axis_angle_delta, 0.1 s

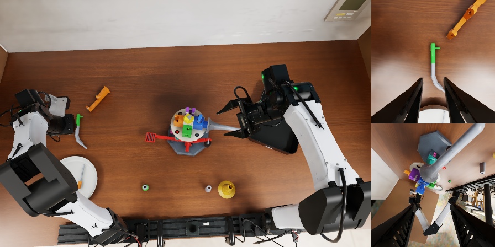R 289 -98 234, 3 74 -67, -90 -27 -33, 64. L 365 442 72, 29 0 -96, 4 -100 1, 39. Camera 30 31 903, 37 -2 -93, -5 -100 0

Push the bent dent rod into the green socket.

right position: -0.2 0.0 -0.5; rotation: 0.37 0.93 0.02 1.6; gripper: 6.4
left position: -0.2 0.0 -0.9; rotation: 0.12 0.99 -0.02 1.4; gripper: 3.8
